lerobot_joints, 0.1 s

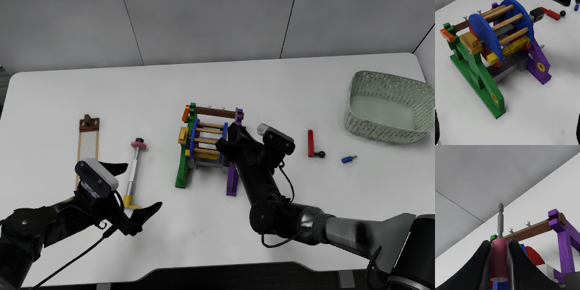R joints 54 104 -49 60 -47 9, 368 -29 188, 93 22 -29, -4 -73 -68, 11. L joints 1 60 -28 -67 41 95, 246 167 202, 52 -62 -59, -76 -65 1, 99. Camera 14 11 861, 43 0 -90, -4 -100 -2
{"right_j1.pos": 54.1, "right_j2.pos": 104.4, "right_j3.pos": -48.8, "right_j4.pos": 59.6, "right_j5.pos": -46.6, "right_j6.pos": 9.3, "right_grip.pos": 11, "left_j1.pos": 1.1, "left_j2.pos": 59.7, "left_j3.pos": -27.6, "left_j4.pos": -67.4, "left_j5.pos": 40.6, "left_j6.pos": 94.5, "left_grip.pos": 99}

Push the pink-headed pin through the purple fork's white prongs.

{"right_j1.pos": 65.8, "right_j2.pos": 103.6, "right_j3.pos": -41.1, "right_j4.pos": 62.4, "right_j5.pos": -58.2, "right_j6.pos": 28.1, "right_grip.pos": 0, "left_j1.pos": 1.1, "left_j2.pos": 59.7, "left_j3.pos": -27.6, "left_j4.pos": -67.4, "left_j5.pos": 40.6, "left_j6.pos": 94.5, "left_grip.pos": 100}
